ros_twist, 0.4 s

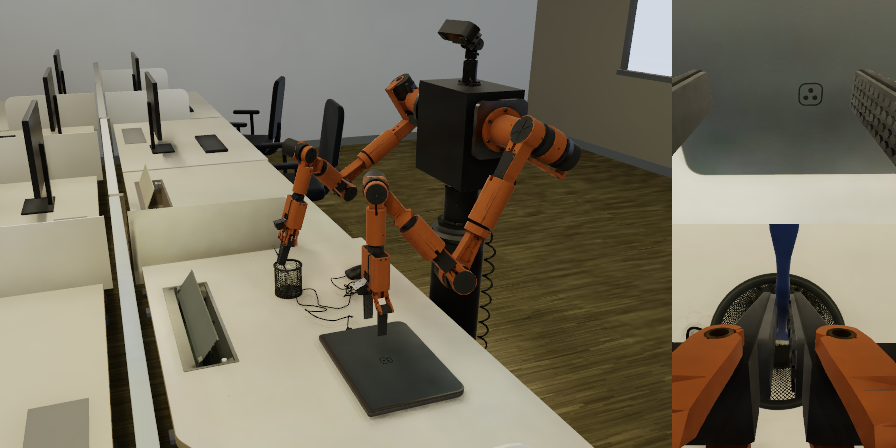R 530 -119 116, 28 1 -96, 5 -100 0, 6. L 450 399 143, -2 -1 -100, -1 -100 1, 73. Camera 989 1615 880, -32 -88 -34, -94 34 0

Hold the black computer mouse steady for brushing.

right_twist: {linear: {x: -0.005, y: 0.001, z: 0.057}, angular: {x: 0.00, y: 0.00, z: 0.00}}
right_gripper: {position: 0.000}
left_twist: {linear: {x: 0.000, y: 0.000, z: 0.000}, angular: {x: 0.00, y: 0.00, z: 0.00}}
left_gripper: {position: 0.073}
